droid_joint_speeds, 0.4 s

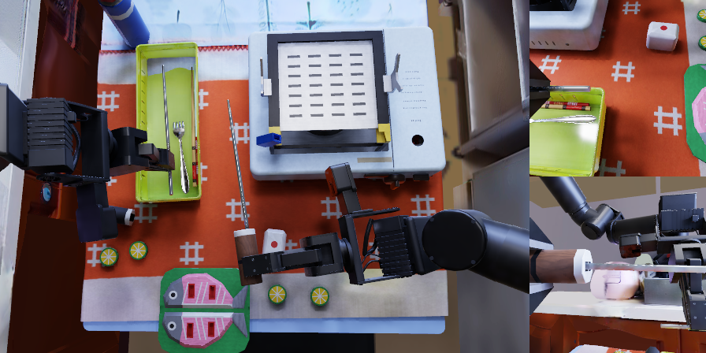R joints -40 -45 91 -96 -116 29 41, 224 41 200, -16 98 9, -2 9 -100, 30. L joints -27 46 -35 -85 -51 -64 -50, 388 192 130, 6 -45 -89, -9 89 -46, 5. Camera 230 11 843, 19 2 -98, 1 -100 -2

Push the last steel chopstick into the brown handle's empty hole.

[0.00, 0.00, 0.00, 0.00, 0.00, 0.00, 0.00, 1.00, 0.28, 0.05, 0.30, -0.07, -0.16, -0.10, 0.79, 1.00]
